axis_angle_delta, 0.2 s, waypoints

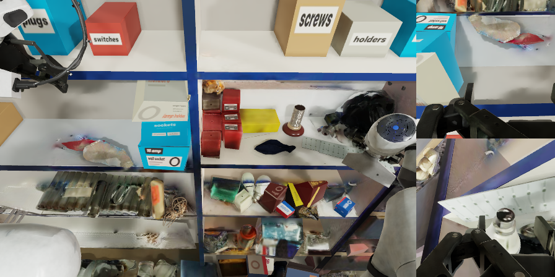R 485 -554 397, 48 -41 -78, 66 75 2, 60. L 349 365 736, 47 2 -88, 0 100 2, 88. Camera -110 -2 1035, 72 2 -69, 2 -100 0

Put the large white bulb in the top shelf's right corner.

right position: -2.5 1.3 2.2; rotation: -0.76 -0.64 -0.09 6.6; gripper: 6.0
